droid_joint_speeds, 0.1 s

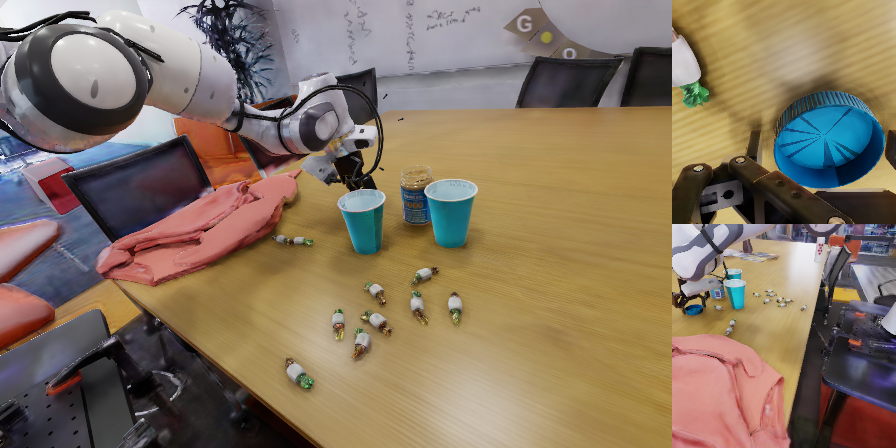R joints 17 79 -12 -45 7 136 25, 818 148 9, 22 -6 -97, 26 97 0, 88. Camera 281 -424 415, 52 69 -50, 73 -66 -17

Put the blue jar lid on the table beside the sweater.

[0.00, 0.01, 0.00, 0.03, 0.00, 0.00, 0.01, 0.05]
